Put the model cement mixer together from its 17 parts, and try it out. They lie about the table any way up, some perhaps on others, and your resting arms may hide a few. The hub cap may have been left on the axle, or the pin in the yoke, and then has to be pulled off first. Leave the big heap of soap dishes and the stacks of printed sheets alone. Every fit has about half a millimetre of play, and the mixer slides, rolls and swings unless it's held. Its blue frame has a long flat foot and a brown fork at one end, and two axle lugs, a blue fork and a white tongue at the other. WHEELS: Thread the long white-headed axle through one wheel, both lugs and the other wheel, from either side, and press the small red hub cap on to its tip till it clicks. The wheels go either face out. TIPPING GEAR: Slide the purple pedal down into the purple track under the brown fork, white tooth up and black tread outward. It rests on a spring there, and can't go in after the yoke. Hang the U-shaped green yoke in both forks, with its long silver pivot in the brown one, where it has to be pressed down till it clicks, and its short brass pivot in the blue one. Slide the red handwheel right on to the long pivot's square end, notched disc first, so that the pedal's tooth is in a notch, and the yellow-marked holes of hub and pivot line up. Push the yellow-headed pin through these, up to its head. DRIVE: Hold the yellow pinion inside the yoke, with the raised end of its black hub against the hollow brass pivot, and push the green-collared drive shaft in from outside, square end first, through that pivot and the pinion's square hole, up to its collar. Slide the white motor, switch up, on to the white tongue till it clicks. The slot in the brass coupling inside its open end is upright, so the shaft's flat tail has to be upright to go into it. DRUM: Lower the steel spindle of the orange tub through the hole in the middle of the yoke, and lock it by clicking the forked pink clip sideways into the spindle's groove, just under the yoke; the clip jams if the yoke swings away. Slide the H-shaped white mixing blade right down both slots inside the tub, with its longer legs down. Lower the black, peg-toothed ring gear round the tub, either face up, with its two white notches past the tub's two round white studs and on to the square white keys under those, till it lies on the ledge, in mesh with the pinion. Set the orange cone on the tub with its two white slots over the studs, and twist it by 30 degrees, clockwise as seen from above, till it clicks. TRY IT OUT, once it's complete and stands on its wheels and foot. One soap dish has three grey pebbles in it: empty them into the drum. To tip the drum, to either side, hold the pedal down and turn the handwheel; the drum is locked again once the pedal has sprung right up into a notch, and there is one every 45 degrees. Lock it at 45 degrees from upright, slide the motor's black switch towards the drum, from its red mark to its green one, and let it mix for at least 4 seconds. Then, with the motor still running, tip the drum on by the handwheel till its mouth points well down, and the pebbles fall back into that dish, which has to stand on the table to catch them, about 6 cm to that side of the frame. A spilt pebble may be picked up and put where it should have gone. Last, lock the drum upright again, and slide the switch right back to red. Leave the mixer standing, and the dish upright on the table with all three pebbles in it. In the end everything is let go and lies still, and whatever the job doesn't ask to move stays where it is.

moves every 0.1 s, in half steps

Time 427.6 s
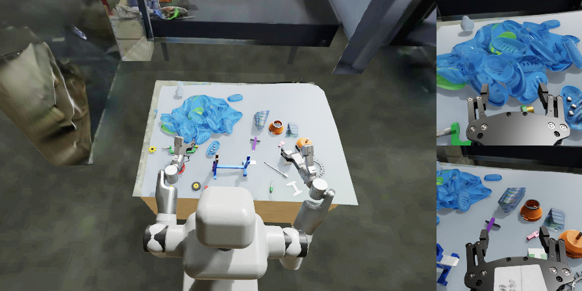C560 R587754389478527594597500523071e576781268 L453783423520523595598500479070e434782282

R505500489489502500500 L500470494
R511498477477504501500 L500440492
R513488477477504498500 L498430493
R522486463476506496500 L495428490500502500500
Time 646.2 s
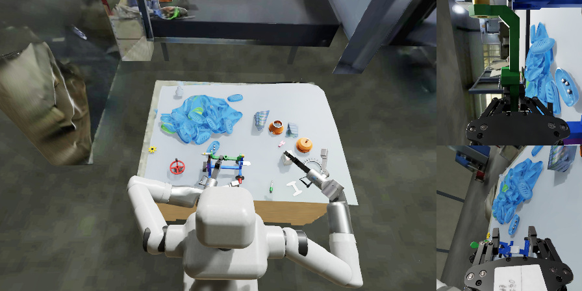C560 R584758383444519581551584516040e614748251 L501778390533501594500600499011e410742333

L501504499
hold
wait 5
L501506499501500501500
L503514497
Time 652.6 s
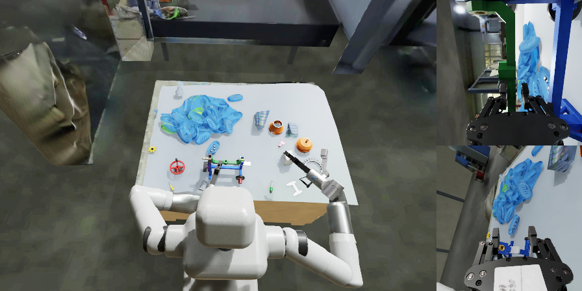C560 R584758383444519581551584516041e614748251 L500790386533500594499600500021e410750327

L486488451489500509500
L489480468476500516500
L491460483474502519500
L491454489474504519500
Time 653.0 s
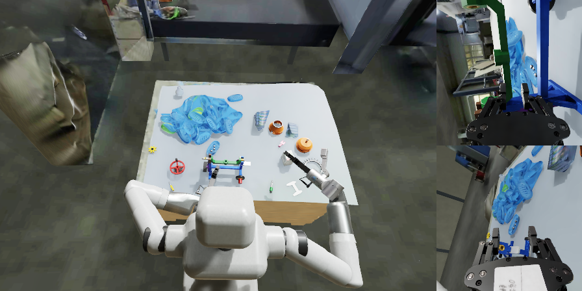C560 R584758383444519581551584516041e614748251 L496790380531521593489598482021e407740331

L490444493472506526500e534326590
L486436498472506526500e530316564
L486432503477508525500
L486440503477506522500
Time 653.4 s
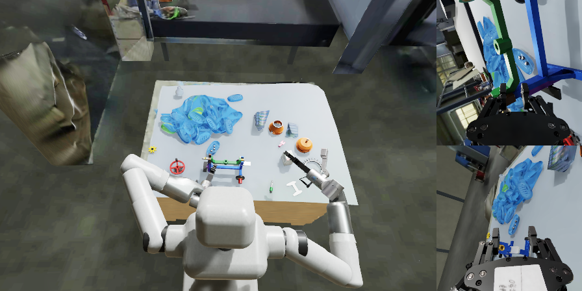C560 R584758383444519581551584516041e614748251 L491783378526548584472587459021e413708342

L480442506475504521500
L480444509475504521500e530322465
L475442515477504522500e534328447
L472446518478504523500
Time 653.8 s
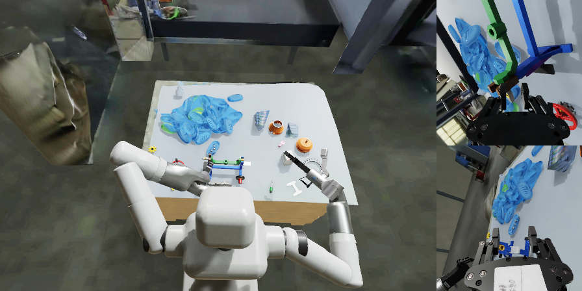C560 R584758383444519581551584516041e614748251 L486776377519570569459569441021e417677335

L468448522479504522500
L467452524478502523500
L464456524477502525500
L465460525475502523500e499468466
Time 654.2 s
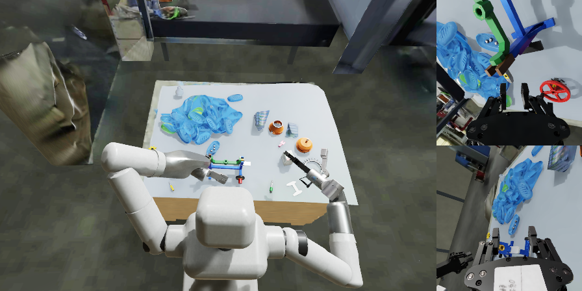C560 R584758383444519581551584516041e614748251 L478770379506585552447547429021e421660324

L463464525477502522500e490490485
L467472524474500519500
L467478524472502521500
L464482527474502522500e513510518
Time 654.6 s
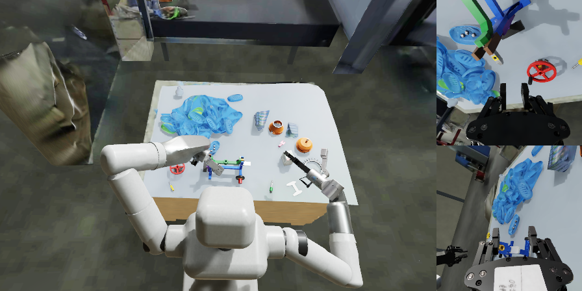C560 R584758383444519581551584516041e614748251 L470766382492594533441522422021e423658323

L461488527474500522500e507526534
L468498522471500519500
L461512529482502513500
L449526534492502509500e475542529
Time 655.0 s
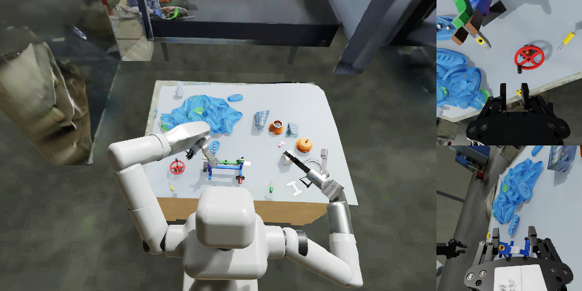C560 R584758383444519581551584516041e614748251 L462766387481597517439502421021e424663328

L448528526495500506500e460548525
L465540519
L469550521
L462560522e468554522
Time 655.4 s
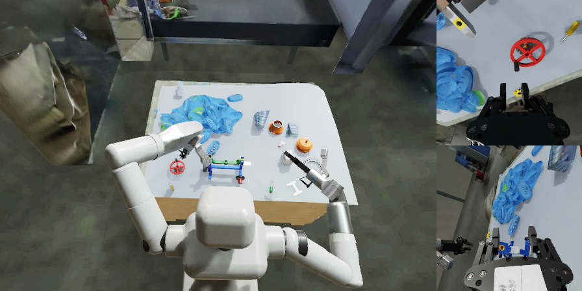C560 R584758383444519581551584516041e614748251 L453775391479597516439500421021e418671332

L475540515e465550517
L487546507
L490554513
L483560512
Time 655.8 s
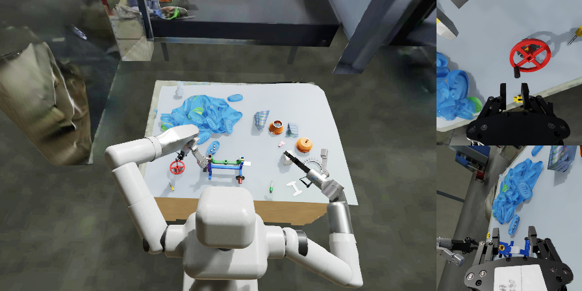C560 R584758383444519581551584516041e614748251 L449785394480597515439500421021e414680336

L485548510e479552513
L489538509e476552511
L499534504
L502526504
